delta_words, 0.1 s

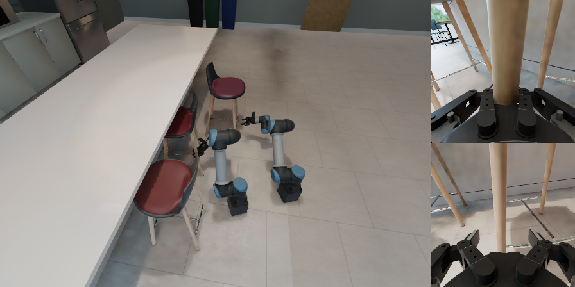R 293 1474 1798, -91 35 24, 29 9 95, 84. L -199 1449 1274, -69 27 -67, -66 15 74, 15. Camera 1746, 0 71 70, 100 0 0

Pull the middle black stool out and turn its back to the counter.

R right 0 open 1 L right 7 up 2 away 4 tipaway 0 close 1
